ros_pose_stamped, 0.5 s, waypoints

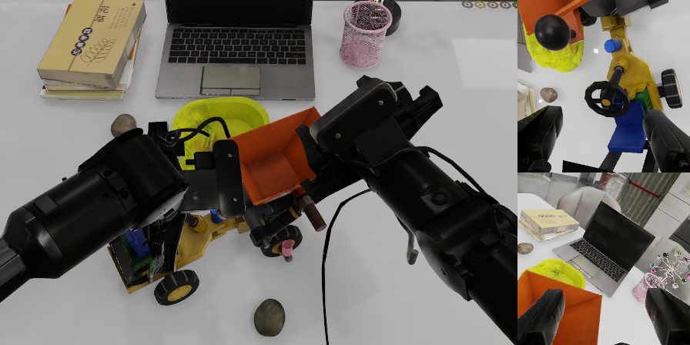R 386 -130 282, 89 37 -28, 46 -79 41, 68. L 335 66 183, 45 4 -89, -89 -6 -45, 67. Camera 6 -37 726, 56 -1 -83, -1 -100 0
right_pose: {position: {x: 0.3863, y: -0.1297, z: 0.2824}, orientation: {x: 0.732, y: 0.324, z: 0.599, w: 0.012}}
right_gripper: {position: 0.0681}
left_pose: {position: {x: 0.3352, y: 0.0661, z: 0.1825}, orientation: {x: -0.711, y: 0.664, z: -0.154, w: 0.173}}
left_gripper: {position: 0.0674}

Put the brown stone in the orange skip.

right_pose: {position: {x: 0.3775, y: -0.1031, z: 0.2481}, orientation: {x: 0.835, y: 0.234, z: 0.493, w: -0.069}}
right_gripper: {position: 0.0685}
left_pose: {position: {x: 0.3533, y: 0.0688, z: 0.2666}, orientation: {x: -0.740, y: 0.593, z: -0.277, w: 0.156}}
left_gripper: {position: 0.0684}
